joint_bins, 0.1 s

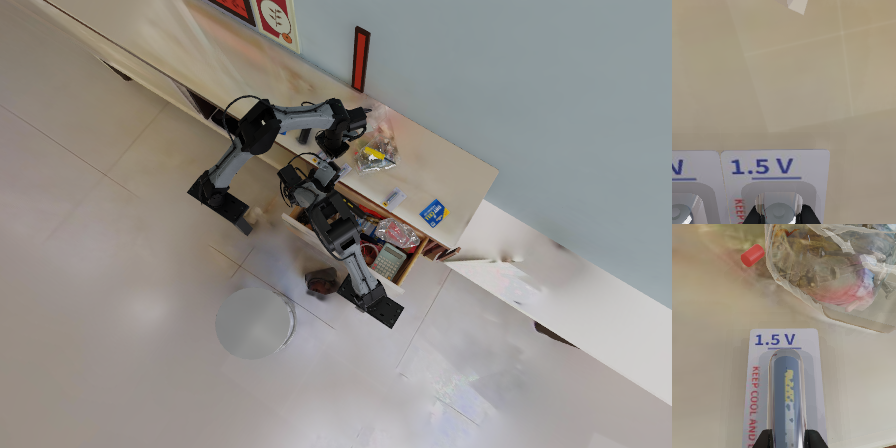R joints 68 126 74 -24 60 72, 290 15 467, 84 -22 -49, -23 -97 3, 10. L joints -33 134 107 -69 3 -20, 351 74 455, -12 2 -99, -22 -98 1, 11. Camera -124 -261 1690, 21 14 -97, 55 -83 0

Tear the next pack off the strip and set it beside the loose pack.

122 111 104 146 122 114 0 128 128 128 128 128 128 0
